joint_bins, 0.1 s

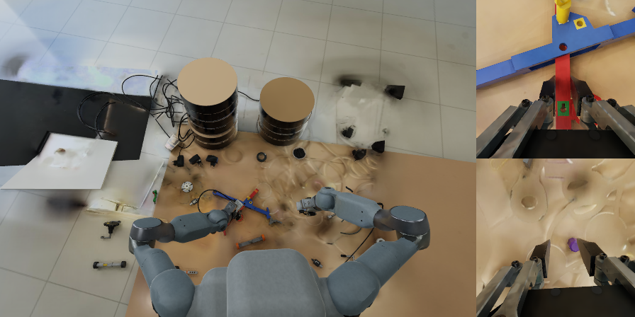R joints -1 33 -83 85 15 -19 -31, 371 -310 79, 7 11 -99, 100 4 7, 38. L joints 19 -58 75 -78 -70 14 -17, 405 31 21, 35 -37 -86, -70 -71 2, 18. Camera 66 52 1517, 40 -2 -92, -5 -100 0

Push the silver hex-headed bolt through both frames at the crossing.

130 128 124 131 120 119 124 96 128 128 128 128 128 128 128 0
